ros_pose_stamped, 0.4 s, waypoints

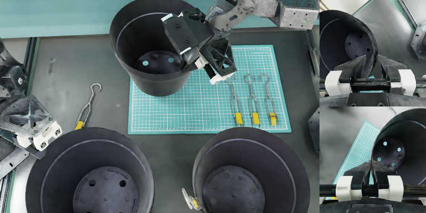R 87 -33 235, -1 43 -91, 86 47 21, 1. L -98 255 255, -36 -2 -93, 49 84 -21, 27. Camera -275 16 767, 45 1 -89, -1 -100 -2
right_pose: {position: {x: 0.0873, y: -0.0333, z: 0.2349}, orientation: {x: -0.482, y: -0.849, z: -0.187, w: 0.112}}
right_gripper: {position: 0.0014}
left_pose: {position: {x: -0.0976, y: 0.2547, z: 0.2555}, orientation: {x: -0.273, y: -0.944, z: 0.060, w: 0.173}}
left_gripper: {position: 0.0272}

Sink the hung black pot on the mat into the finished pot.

right_pose: {position: {x: 0.0132, y: -0.0674, z: 0.3112}, orientation: {x: -0.486, y: -0.847, z: -0.185, w: 0.112}}
right_gripper: {position: 0.0000}
left_pose: {position: {x: -0.0976, y: 0.2546, z: 0.2555}, orientation: {x: -0.273, y: -0.944, z: 0.060, w: 0.173}}
left_gripper: {position: 0.0282}
